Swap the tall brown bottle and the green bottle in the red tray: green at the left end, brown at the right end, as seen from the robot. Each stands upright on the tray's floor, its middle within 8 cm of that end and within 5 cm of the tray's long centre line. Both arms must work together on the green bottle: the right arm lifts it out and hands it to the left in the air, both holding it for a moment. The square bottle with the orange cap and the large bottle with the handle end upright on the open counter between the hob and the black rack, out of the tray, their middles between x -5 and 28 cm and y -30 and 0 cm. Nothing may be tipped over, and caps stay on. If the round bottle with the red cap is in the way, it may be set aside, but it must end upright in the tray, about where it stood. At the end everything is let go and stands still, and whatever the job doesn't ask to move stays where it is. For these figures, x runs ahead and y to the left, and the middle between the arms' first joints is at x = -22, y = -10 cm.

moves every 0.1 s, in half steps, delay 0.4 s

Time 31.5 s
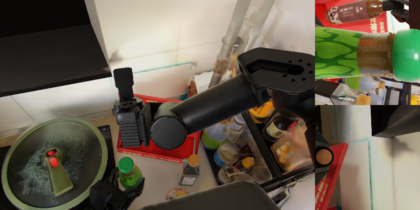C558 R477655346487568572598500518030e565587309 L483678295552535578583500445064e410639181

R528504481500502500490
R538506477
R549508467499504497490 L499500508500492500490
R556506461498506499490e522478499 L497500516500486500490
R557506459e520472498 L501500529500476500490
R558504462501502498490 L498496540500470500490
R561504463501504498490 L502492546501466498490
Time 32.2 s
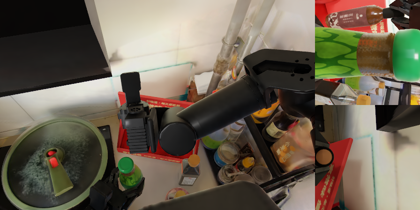C558 R483655342488567573599500517030e569587310 L483678296551535579584500446064e411640181

R560508461499504497490 L501492548501464498490
R561508463499504497490e509466495 L504492547502464496490
R563508466498504499490e502454494 L501492548501466498490
R565502471501502498490 L499498548501466498490
R567504476501502498490 L500498550501464498490
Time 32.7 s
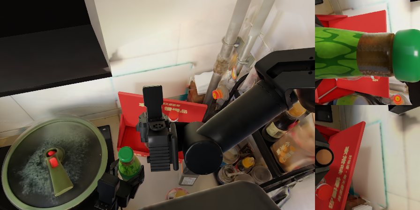C558 R497655332490567573599500513030e575583309 L481678304529535589595501468064e420648182

R574508490499508497490e514470493 L501502559499464497490
R575512502499514497490e506464492 L501504568498466499490
R559508514502514496490 L501508574500476500490
R546510520499512497490 L504514576501486498490
R542512524498514499490e498482495 L500518576502490501490
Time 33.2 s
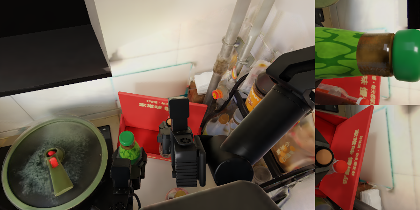C558 R512656325493568573600501509030e580577308 L479677316499534594600500501064e438660189

R530508517501510498490e480474496 L498508549e496502555
R519514511502506496490 L499510548e478498556
R519530511499506497490 L498518560499504502490
R526540516498508499490 L494524574
R518528508e477504503 L498510549
